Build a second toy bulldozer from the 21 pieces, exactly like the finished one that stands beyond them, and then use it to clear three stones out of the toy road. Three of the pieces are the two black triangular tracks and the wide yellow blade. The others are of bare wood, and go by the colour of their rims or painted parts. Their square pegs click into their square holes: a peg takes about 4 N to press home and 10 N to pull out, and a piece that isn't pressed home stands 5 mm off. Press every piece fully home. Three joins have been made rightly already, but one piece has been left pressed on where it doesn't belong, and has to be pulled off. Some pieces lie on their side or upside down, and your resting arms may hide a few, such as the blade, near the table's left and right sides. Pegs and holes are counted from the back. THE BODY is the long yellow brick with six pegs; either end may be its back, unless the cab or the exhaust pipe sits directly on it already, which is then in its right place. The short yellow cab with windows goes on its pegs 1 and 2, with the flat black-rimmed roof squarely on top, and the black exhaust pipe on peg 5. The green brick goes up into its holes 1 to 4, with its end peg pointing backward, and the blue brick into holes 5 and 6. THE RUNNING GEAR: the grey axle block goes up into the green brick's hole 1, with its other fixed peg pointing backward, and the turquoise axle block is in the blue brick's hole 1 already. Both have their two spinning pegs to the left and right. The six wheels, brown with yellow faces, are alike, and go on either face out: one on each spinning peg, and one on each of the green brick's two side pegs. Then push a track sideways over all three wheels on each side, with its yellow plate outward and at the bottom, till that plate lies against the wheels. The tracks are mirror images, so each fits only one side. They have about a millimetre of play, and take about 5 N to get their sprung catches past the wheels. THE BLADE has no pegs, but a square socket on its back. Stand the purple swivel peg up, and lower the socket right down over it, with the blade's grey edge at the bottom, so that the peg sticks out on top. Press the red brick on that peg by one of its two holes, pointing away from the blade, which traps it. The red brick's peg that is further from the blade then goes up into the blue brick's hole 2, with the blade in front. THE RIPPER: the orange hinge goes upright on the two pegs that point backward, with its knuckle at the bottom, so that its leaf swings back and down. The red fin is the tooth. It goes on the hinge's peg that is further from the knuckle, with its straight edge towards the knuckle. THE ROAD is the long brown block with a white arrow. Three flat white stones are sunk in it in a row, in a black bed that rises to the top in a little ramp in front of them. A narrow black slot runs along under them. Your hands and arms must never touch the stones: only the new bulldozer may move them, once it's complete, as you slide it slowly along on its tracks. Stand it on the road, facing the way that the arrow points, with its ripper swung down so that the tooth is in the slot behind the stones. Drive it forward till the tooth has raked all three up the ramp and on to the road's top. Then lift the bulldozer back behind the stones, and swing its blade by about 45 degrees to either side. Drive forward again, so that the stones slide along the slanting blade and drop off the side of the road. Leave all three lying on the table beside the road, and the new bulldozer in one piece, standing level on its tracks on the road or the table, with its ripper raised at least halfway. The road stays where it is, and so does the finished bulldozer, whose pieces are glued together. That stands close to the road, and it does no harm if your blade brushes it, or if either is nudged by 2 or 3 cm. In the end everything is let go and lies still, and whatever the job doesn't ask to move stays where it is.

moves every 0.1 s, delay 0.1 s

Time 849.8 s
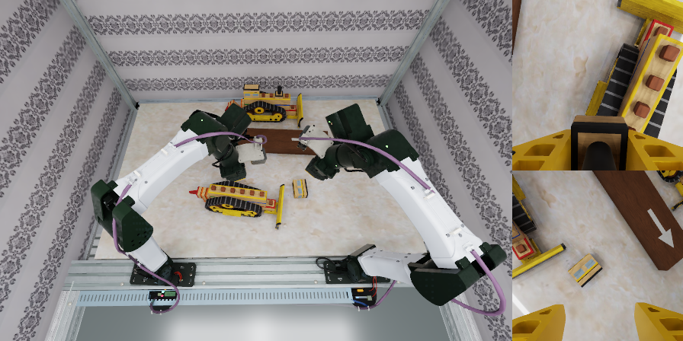C560 R541645344471585545559479578046 L488664343523597511517507402031

R499493503505501502500 L520500471496520498490
R499496503503500501500 L514507477496516498490
R499498503 L511512481495514499490
R499499503 L510517482495513499490
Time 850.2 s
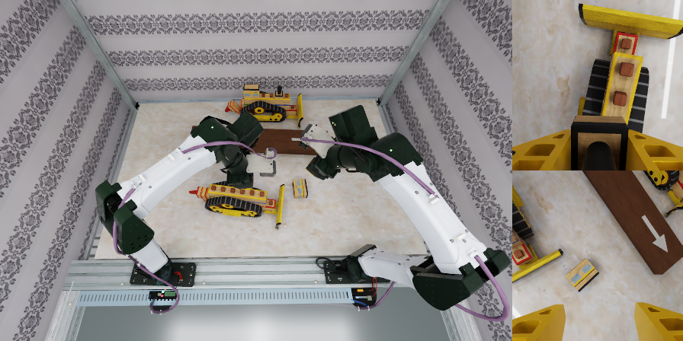C560 R541644344470583548559477577046 L493664338524597508502507400031

R499499503 L509515484495511499490
R499499503 L508514489495508498490
R499499502 L508512493496505497490
R499499502 L507513494496505497490
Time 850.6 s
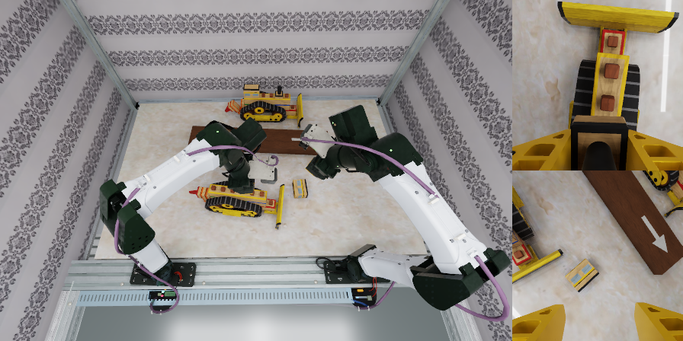C560 R541644344470582548559477577046 L494668336523597504497505400031

R499499502 L506514494496504497490
R499499502 L506513495496504497490
L506513495496504497490
L506511495496504497490
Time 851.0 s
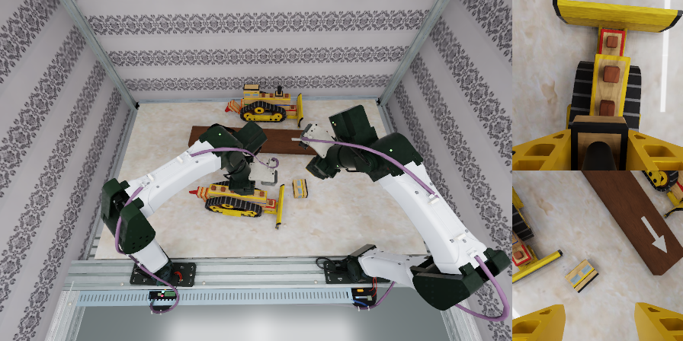C560 R540644344470582548559477577046 L494671336523597503496504400031

L505508495496504497490
L505506494496503497490
L505504494496503497490
L504504493496503497490
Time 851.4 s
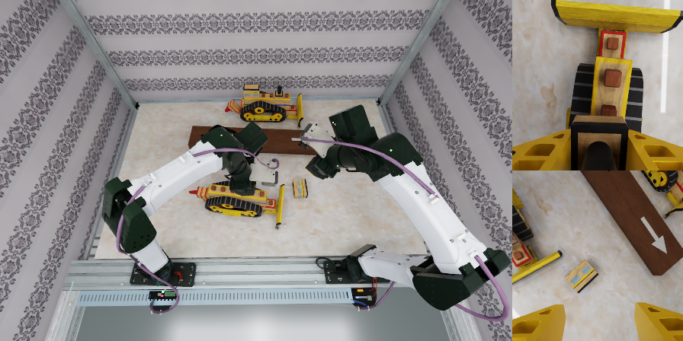C560 R540644344470582548559477577046 L495672336523597503496504400031

L504504493496503498490
L504504493496503498490
L504504493496503498490
L503504494497503498490
L503504494497503498490
L503504495497503498490
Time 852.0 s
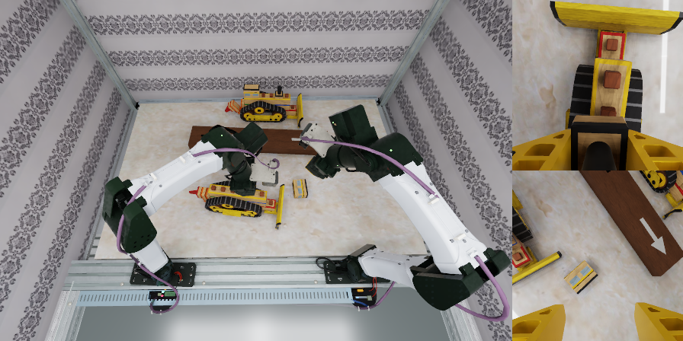C560 R540644344470582549559476577046 L495672336523597502496504400031

L502503495497503498490
L502503495497503498490
L503503495497503498490
L503503495497502498490
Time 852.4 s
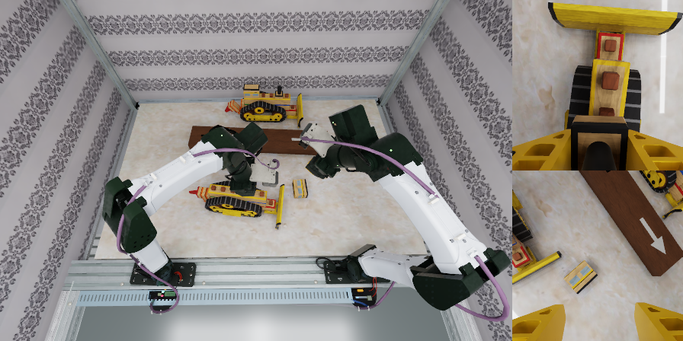C560 R540644344470582549559476577046 L495672336524597502495503400031

L502503495498502498490
L502503495498502498490
L502503495498502499490
L502501496498502498490
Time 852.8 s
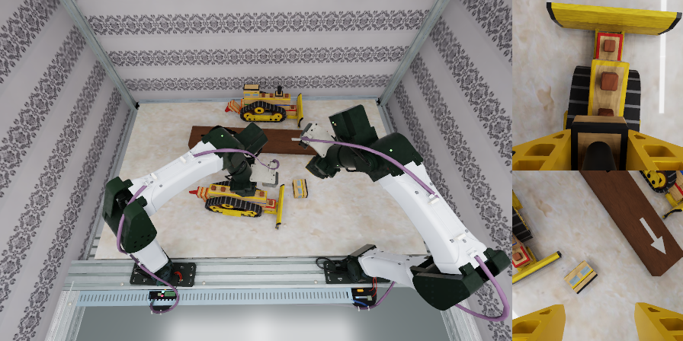C560 R540644344470582549559476577046 L495673336524597502495503400031

L502501496498502498490
L502501497498502498490
L502501496498502498490
L502501496498502498490
L503501496498502498490
L503501496498502498490
L502501496498502498490
L502501496498502498490
L502501496498502498490
L503501496498502498490
L503501495498502498490
L502501496498502499490
L502501497
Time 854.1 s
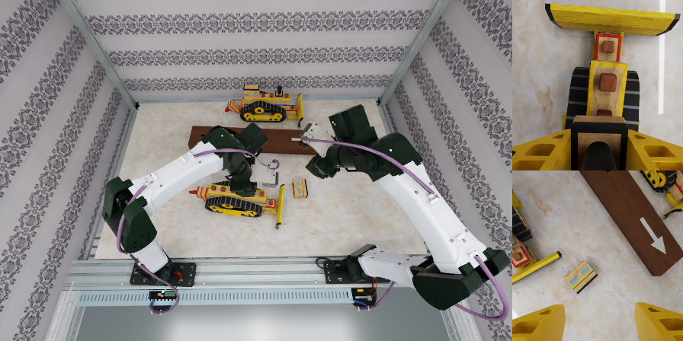C560 R540644344470582549559477577046 L496673335524597501495502400031

L501501497
L501501497
L501501497
L501501497
L501501497
L501501497
L501501498
L500501498
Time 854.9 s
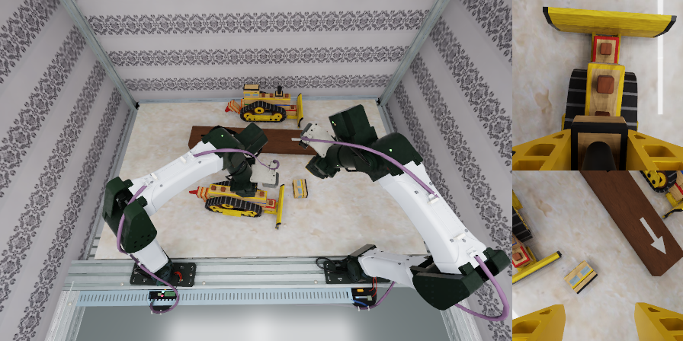C560 R540644344470582549559477577046 L496673335525597500494502400031

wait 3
L499503499500501500490
L499506499
L499508499500503500490
L500507500500503499490
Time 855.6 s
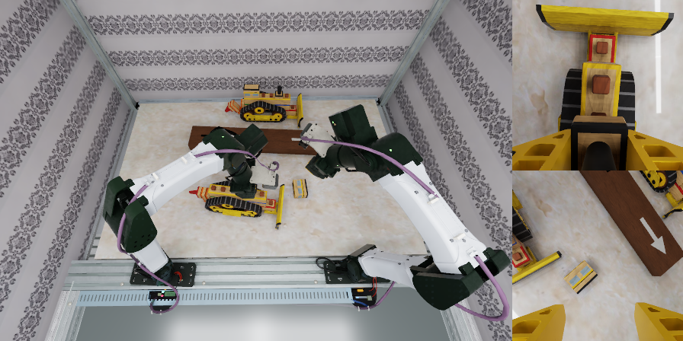C560 R540644344470582549559476577046 L496674334524597498492500400031

L501506501501503499490
L501506501501503499490
L501504501
L501502502
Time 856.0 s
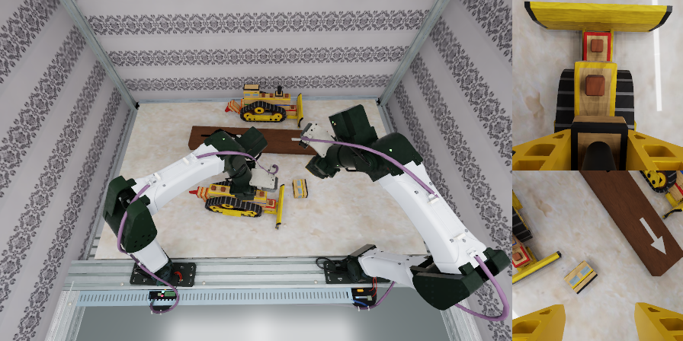C560 R540644344470582549559476577046 L495677333524597497489500401031

L501500502
L501500502
hold
hold
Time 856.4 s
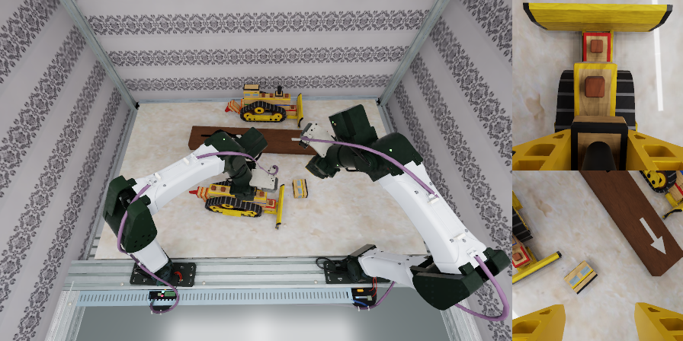C560 R540644344470582549559476577046 L496677334525597497488500401031

L501500503
L501501505502500498490
L501501504
L501500504
L501498503
L501497503
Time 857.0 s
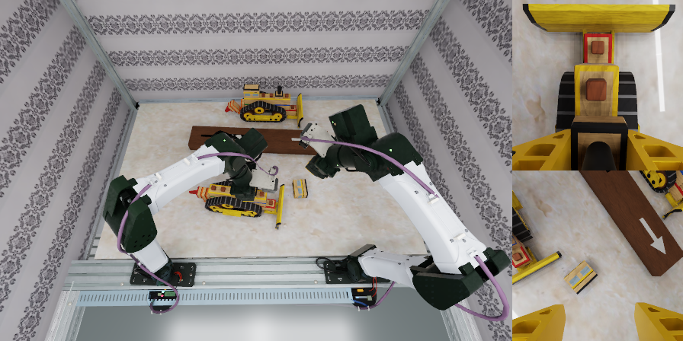C560 R540644344470582549559476577046 L496678334525597498488501401031

L500497503
L500497503
L500497503
L500497503
L500497503
L500497503
L500498503
L500498502
L499498502
L499498501
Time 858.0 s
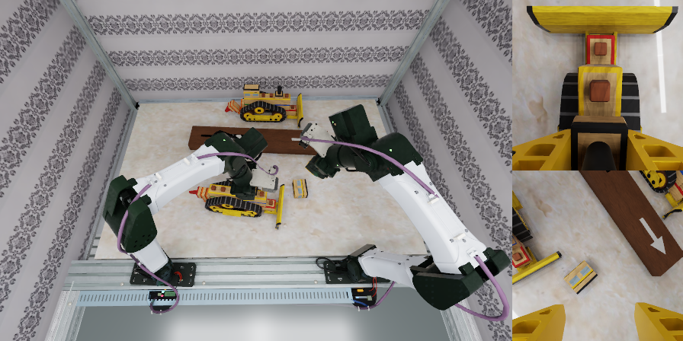C560 R540644344470582549559476577046 L496678334526597498488502401031

L499498501
L499498501
L499498501
L499498501
L499498501
L500498500
L500498500
L500498500
L500498500
L500498500
L500498500
L500499499499500500490
L499501499
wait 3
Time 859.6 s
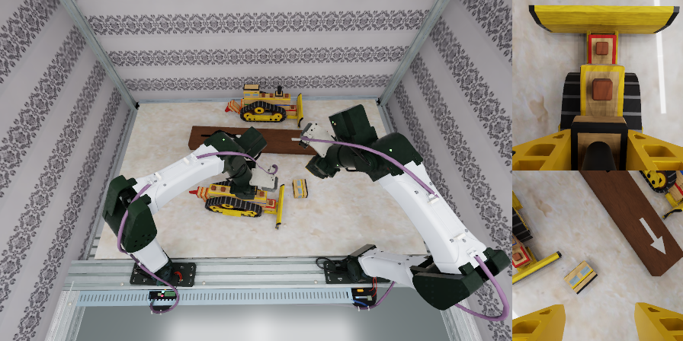C560 R540644344470582549559476577046 L496678335526597498488501401031

hold
hold
hold
hold
hold
L499501498
L499502498
L499501498
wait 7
L500500500
hold
L500500500
L500501500
hold
hold
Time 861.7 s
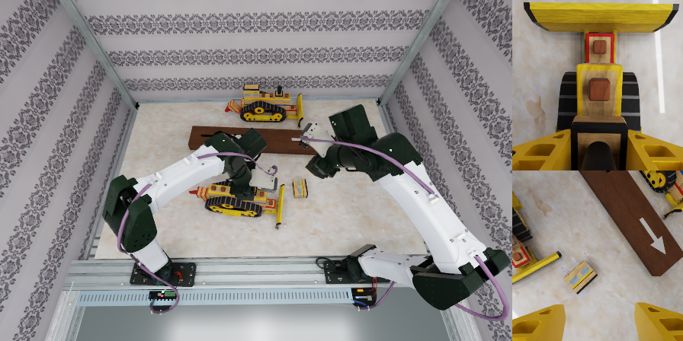C560 R540644344470582549559476577046 L496679334526597497488501401031

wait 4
L498506498499500502490
L496512497498500503490
L495515497498500504490
L493516496497500505490
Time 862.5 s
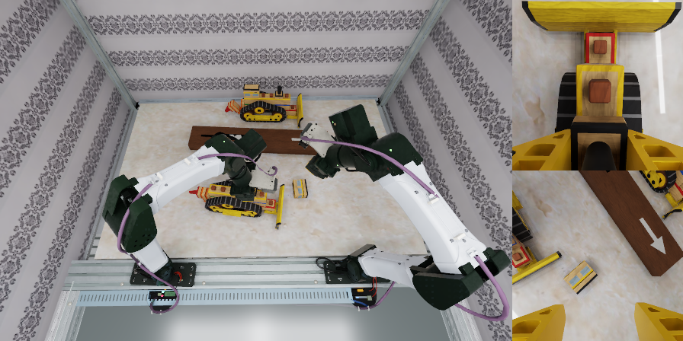C560 R540644344470582549559476577046 L496680334526597498488501401031

L492517495497500506490
L490517495496500507490
L489518494496500508490
L487520493495500510490
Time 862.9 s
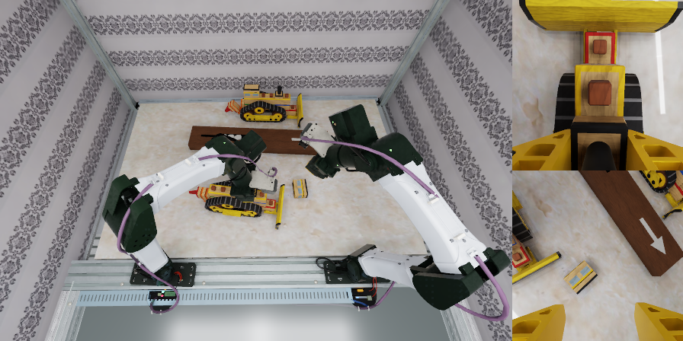C560 R540644344470582549559476577046 L496681334526596497488501401031

L485522492494500511490
L485523492494500511490
L485523492494500511490
L485523492494500511490
L485523492494500511490
L485523492494500511490
L485523492494500511490
L485523492494500511490
L485523492494500511490
L485523492494500511490
L485523492494500511490
L485523492494500511490
L485523492494500511490
L485523492494500511490
R501504501498504502540 L489517494496500508490
R501507502496507504540 L494510496497501505490
R501512504492512507529 L497505498498501503490
R502517506489516509508 L500500500500501501490
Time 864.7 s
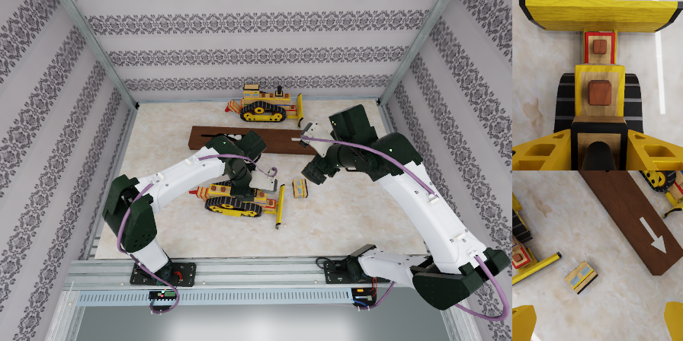C560 R541644345470582549563479575089 L496681334526596497488501401031

R502521507486519510500
R500523505485519512500
R499524503484520513500 L500501500500501501514
R499525502484520513500 L500501500500501501514
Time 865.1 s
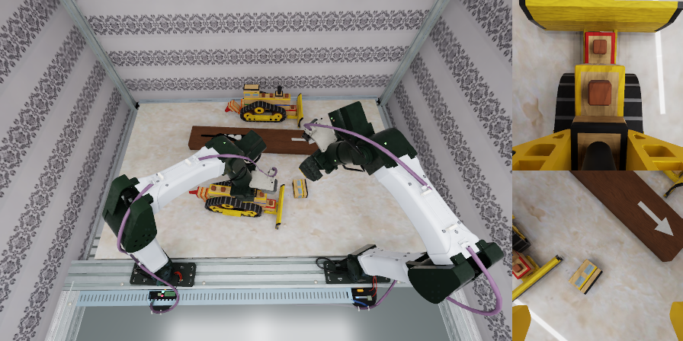C560 R542648347472585545575489565092 L496681334526596497488501401031

R499525502484520513500 L500501500500501501513
R499525502483521513500
R499525502483521513500 L498494500
R499525501483521512500 L496488500
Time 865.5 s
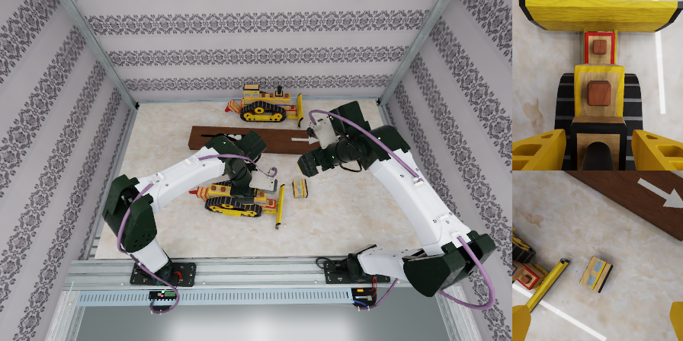C560 R543653349472588539588507547092 L496681334526596497488501401044

R500525500483521512500 L495483500
R500524500483521512500 L495479502
R500524499483522512500 L494479502
R500525498483522512500 L493480502
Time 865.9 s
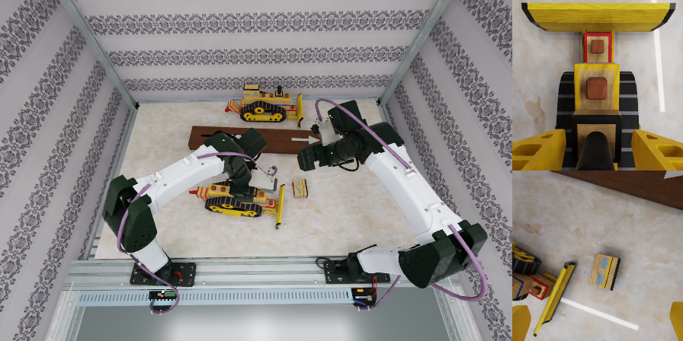C560 R544658351472590533594520527092 L495677334526597497486501401044

R500525498483522511500 L492481501
R501525498483522511500 L492480501
R501524498483522511500 L493484500
R501524496483522511500 L495487500
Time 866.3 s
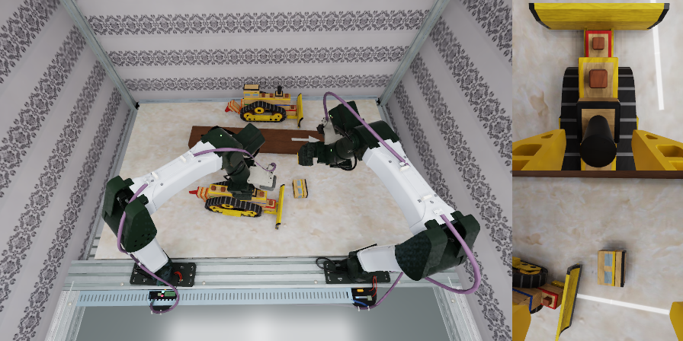C560 R545662352471591528596529507092 L494674334525597497486500401044

R501523496482522510500 L496490500
R501524495482522510500 L497490501
R501524495482522510500 L497490501
R502524494482522510500 L498490502
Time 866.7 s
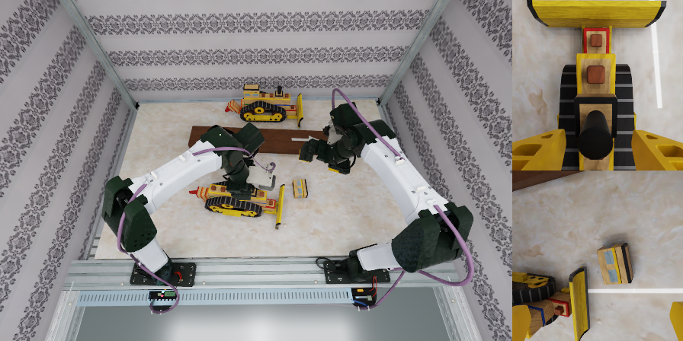C560 R547668353469592522591536480092 L494674334524597496486499401044

R502523493482522510500 L498491502
R501523493481522510500 L498492501
R501523492481522509500 L498492501
R501523492481522509500 L498492501
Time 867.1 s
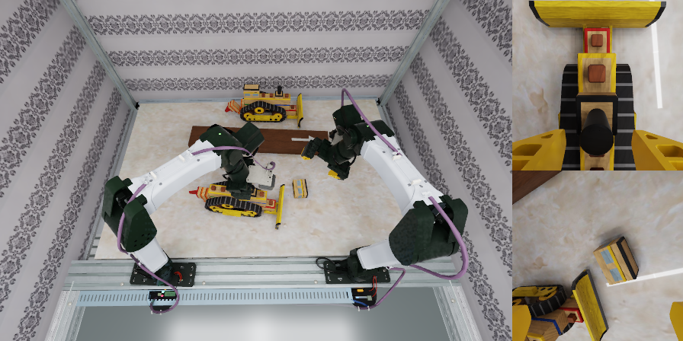C560 R548672354466593517582538457092 L494673334524597496487499401044

R502523491480523509500 L498492501
R502522491480523509500 L498492501
R502522490480523509500 L498492501
R501522489480523509500 L499493501
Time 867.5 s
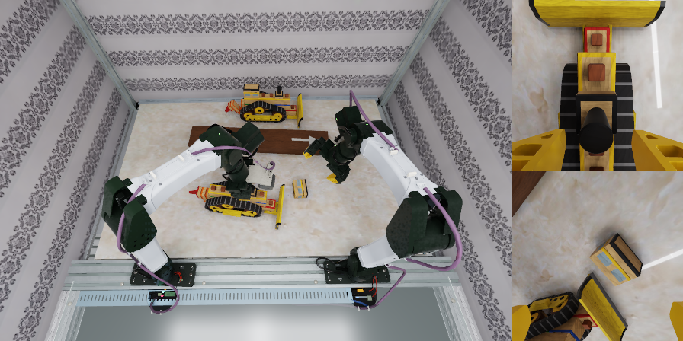C560 R550676355464592513569536436092 L493673334524597496487499401044

R501522488479523508500 L499494501
R501522488479523508500 L499495501
R502521488479522508500 L499495501
R502521487479523508500 L499495501
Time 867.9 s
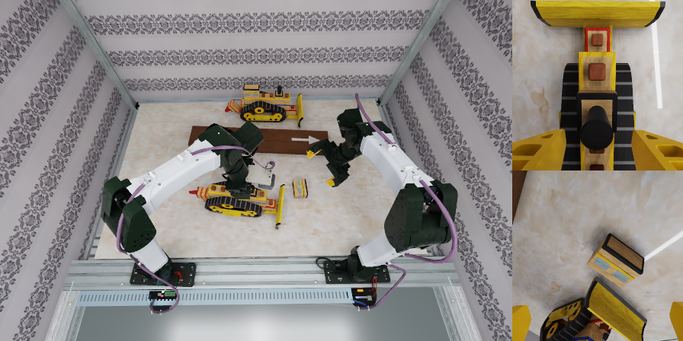C560 R551680355461592508552529419092 L493673334525597496487500401044

R502520486479523508500 L499495501
R501520485478523508500 L499495501
R501520485478523508500 L500496501
R500520485477523509500 L500497500
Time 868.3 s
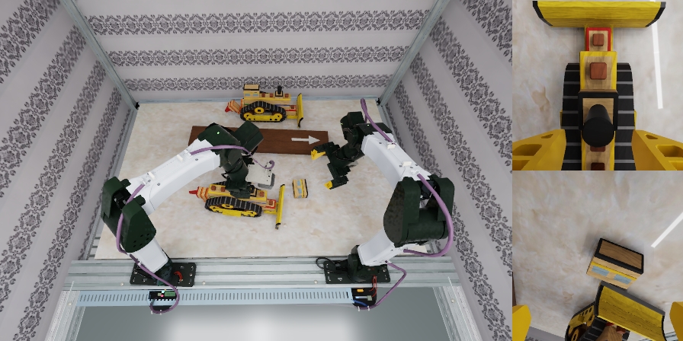C560 R553684355457590505532520407092 L493672334525597497487500401044

R498523484477522508500
R496525483478521508500
R492525483482516507500
R491522484486511506500
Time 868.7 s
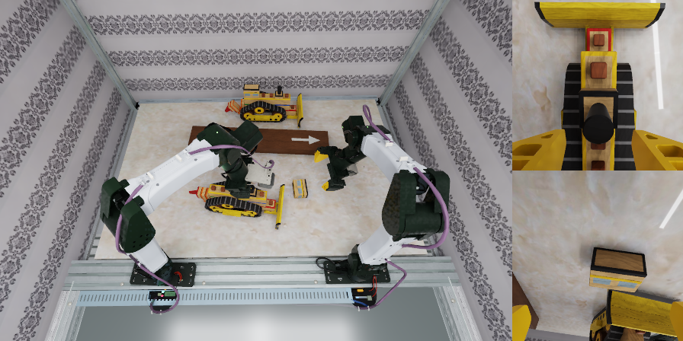C560 R554688355454589502516510402092 L493671334525597497487500401044

R490519487489507504500
R490517487491504504500
R490517486491503503500
R489516484491502503500
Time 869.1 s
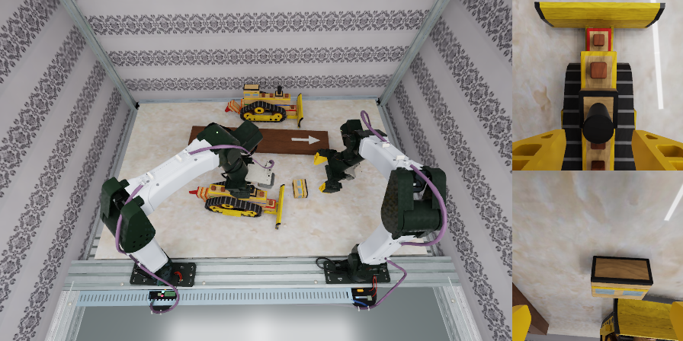C560 R553692356453588502509507401092 L493671334525597497487500401044

R489516484491501503500
R490516483491501503500
R492514483491501503500
R493512482491501503500
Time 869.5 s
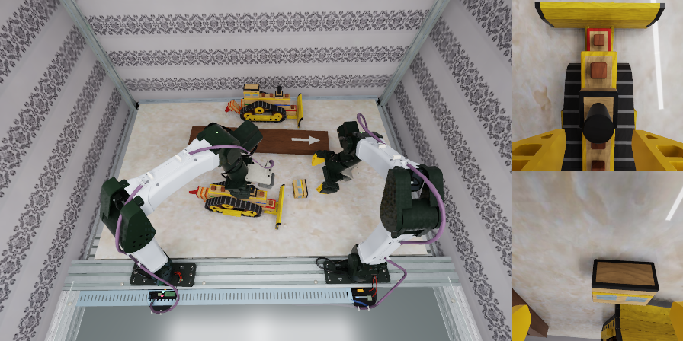C560 R551694356453588502509507401092 L493671334525597497487500401044

R494510483491501503500
R494509482490501503500
R494509481490501503500
R494509481490501503500
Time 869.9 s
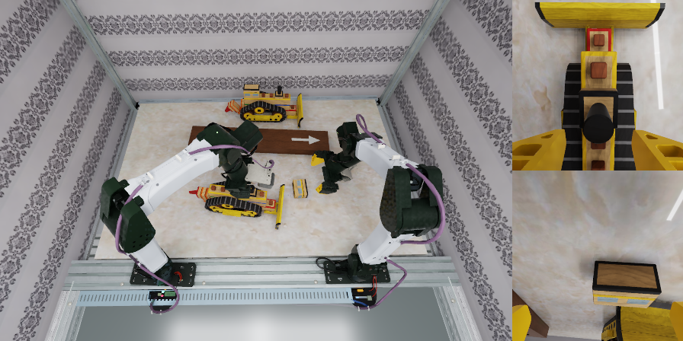C560 R551695356453588503508508401092 L493671334525597497487500401044

R494508481490501503500
R494508481490501503500
R494509481490501503500
R494508481490501503500
R494508482491501503500
R494508481491501503500
R494509481491501503500
R494509481490501503500
R494508481490501503500
R494507482491501503500
R494507482491501503500
R494507482491501503500
R494507482491501503500
R494507482491500503500
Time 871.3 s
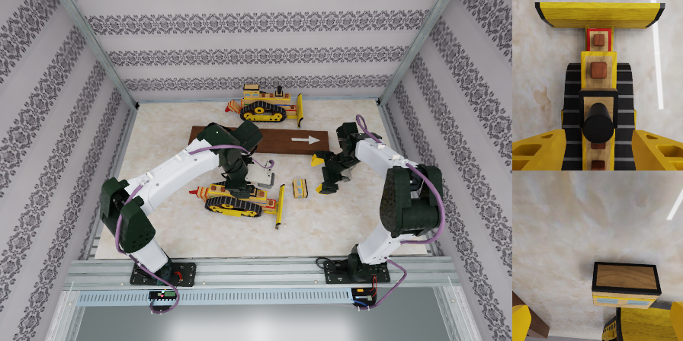C560 R551695356452588502508507401092 L493671334525597497487500401044

R495506484492500502500
R497505487493500502500
R498504488493501501500
R499504488493501501500
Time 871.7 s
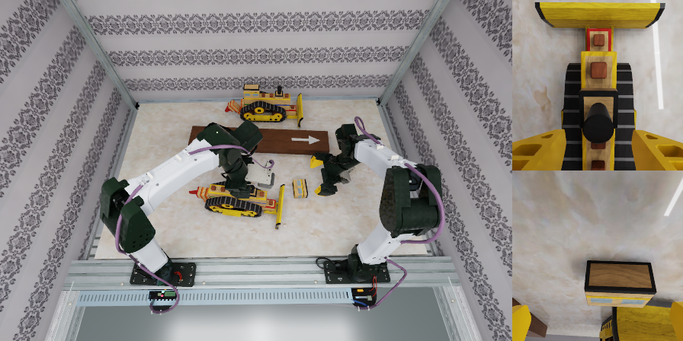C560 R550696354451587501508505400092 L493671334525597497487500401044

R499504488494500501500
R499504488494500501500
R492511485494499501500
R485518482494499502500
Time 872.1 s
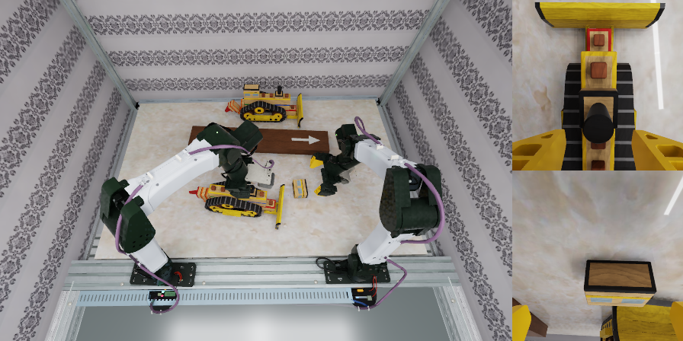C560 R550696354451587500507505400092 L493671334525597497487500401044

R486516484495499502500
R487517490497500502500
R490516496
R489518496
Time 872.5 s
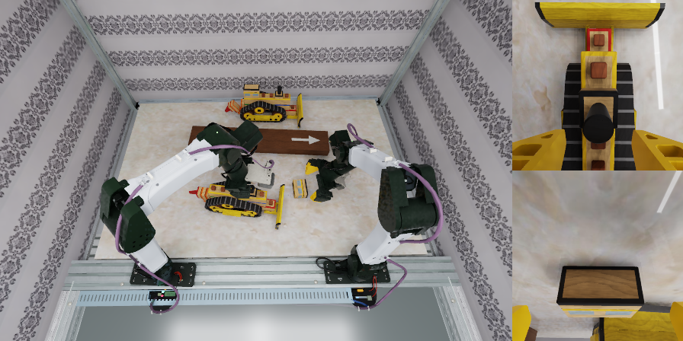C560 R546700350450587497509502400092 L493671334525597497487500401044

R490517496497501501500
R493514498
R495512498
R495512496
